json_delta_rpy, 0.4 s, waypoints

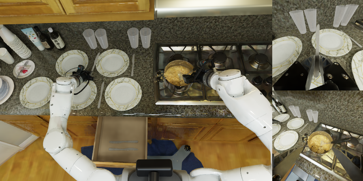R 528 -216 310, 65 28 -70, 39 -92 0, 84. L 709 404 90, 75 -22 -63, -32 -95 -4, 11. Camera 0 6 1144, 46 7 -88, 0 -100 -8

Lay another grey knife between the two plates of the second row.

{"right": {"position": {"x": 0.0, "y": 0.1, "z": 0.1}}, "left": {"position": {"x": 39.1, "y": 27.7, "z": -17.9}, "rotation": {"roll": -2.2, "pitch": -1.7, "yaw": 13.0}, "grip": 0.00}}
